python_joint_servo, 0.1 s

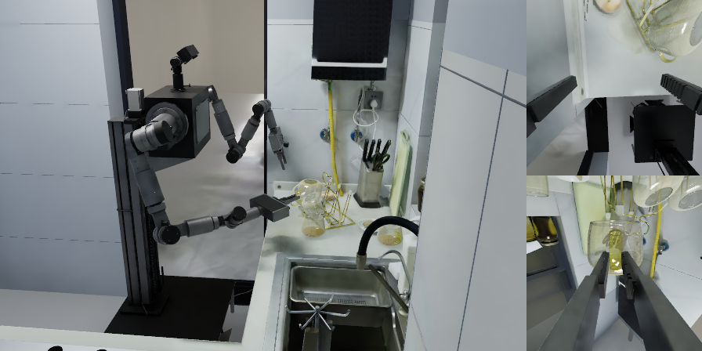R joints 111 -78 -130 -80 -21 -8 -136, 467 -25 183, 75 66 8, -66 75 0, 13. L joints -109 -85 107 -133 -9 132 -22, 396 391 183, 30 -2 -95, -2 -100 2, 92. Camera 514 -1778 916, -10 93 -34, 99 10 0
right.servo_j([1.929, -1.353, -2.277, -1.400, -0.372, -0.143, -2.374])
right.gripper.move(0.013)
left.servo_j([-1.898, -1.481, 1.861, -2.321, -0.151, 2.309, -0.376])
left.gripper.move(0.092)

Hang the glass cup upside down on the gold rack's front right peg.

right.servo_j([2.007, -1.406, -2.308, -1.351, -0.368, -0.101, -2.360])
right.gripper.move(0.000)
